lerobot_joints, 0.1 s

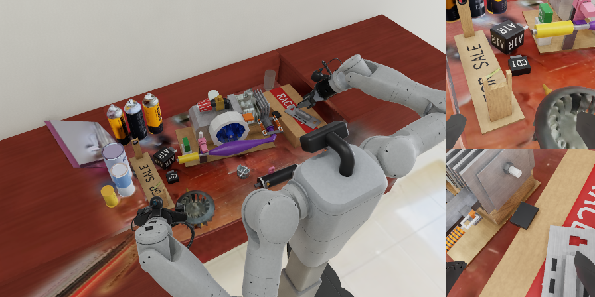R joints -133 4 135 -111 94 53 9, 450 -270 180, 48 41 -78, 47 -87 -16, 82. L joints 132 -63 -166 -128 -19 50 -80, 259 401 195, 75 -33 -57, -39 -92 3, 82. Camera -363 525 1178, 57 -31 -76, -48 -88 0
{"right_j1.pos": -133.4, "right_j2.pos": 4.0, "right_j3.pos": 135.4, "right_j4.pos": -111.2, "right_j5.pos": 94.1, "right_j6.pos": 52.7, "right_j7.pos": 9.3, "right_grip.pos": 100, "left_j1.pos": 131.9, "left_j2.pos": -62.8, "left_j3.pos": -165.9, "left_j4.pos": -127.6, "left_j5.pos": -18.7, "left_j6.pos": 49.7, "left_j7.pos": -80.2, "left_grip.pos": 100}

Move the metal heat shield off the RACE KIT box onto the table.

{"right_j1.pos": -127.8, "right_j2.pos": 12.8, "right_j3.pos": 125.0, "right_j4.pos": -108.8, "right_j5.pos": 103.9, "right_j6.pos": 53.3, "right_j7.pos": -0.4, "right_grip.pos": 100, "left_j1.pos": 131.9, "left_j2.pos": -62.8, "left_j3.pos": -165.9, "left_j4.pos": -127.6, "left_j5.pos": -18.7, "left_j6.pos": 49.7, "left_j7.pos": -80.2, "left_grip.pos": 100}
